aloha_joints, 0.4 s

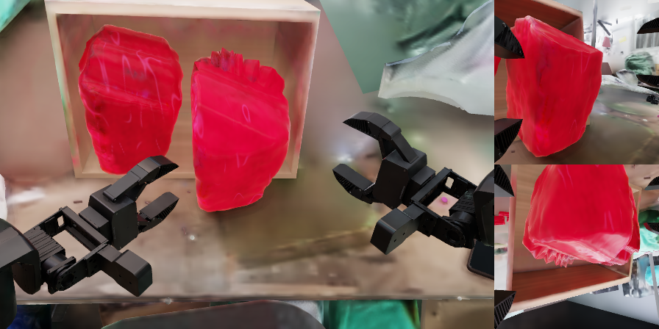R joints 87 -103 -59 -98 6 -13 -25, 556 -285 193, 81 57 -10, 15 -4 99, 94. L joints -54 40 -77 -89 -26 -5 6, 570 -27 124, 59 -80 -14, -16 5 -99, 69. Camera -4 8 857, 62 -17 -77, -20 -98 5
[-0.951, 0.706, -1.339, -1.546, -0.459, -0.087, 0.098, 0.73, 1.526, -1.794, -1.034, -1.712, 0.105, -0.227, -0.444, 1.00]

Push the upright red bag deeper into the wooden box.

[-0.832, 0.656, -1.367, -1.765, -0.556, 0.300, 0.038, 0.27, 1.526, -1.794, -1.034, -1.712, 0.105, -0.227, -0.444, 1.00]
